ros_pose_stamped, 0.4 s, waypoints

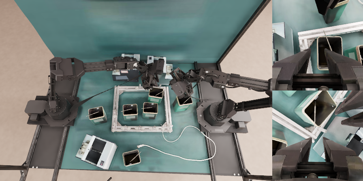R 106 -182 203, 14 45 -88, 72 56 41, 19. L 136 -106 183, -9 -63 -77, -99 14 1, 25. Camera -315 4 979, 45 1 -89, 4 -100 1
right_pose: {position: {x: 0.1059, y: -0.1818, z: 0.2026}, orientation: {x: -0.401, y: -0.882, z: -0.244, w: 0.029}}
right_gripper: {position: 0.0193}
left_pose: {position: {x: 0.1355, y: -0.1064, z: 0.1828}, orientation: {x: 0.618, y: -0.709, z: 0.220, w: 0.257}}
left_gripper: {position: 0.0245}

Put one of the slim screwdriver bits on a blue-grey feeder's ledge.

right_pose: {position: {x: 0.1060, y: -0.1785, z: 0.1955}, orientation: {x: -0.405, y: -0.880, z: -0.246, w: 0.032}}
right_gripper: {position: 0.0179}
left_pose: {position: {x: 0.1354, y: -0.1092, z: 0.1704}, orientation: {x: 0.618, y: -0.709, z: 0.221, w: 0.256}}
left_gripper: {position: 0.0240}
